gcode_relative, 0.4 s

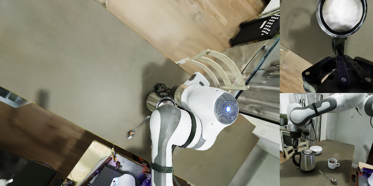R 656 223 192, 0 0 -100, -65 76 0, 0. Camera 576 465 771, -1 -24 -97, 57 -80 19

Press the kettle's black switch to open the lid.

G91 G1 X-0.1 Y-0.5 Z-9.7 A0.0 B0.0 C0.0 S0.3
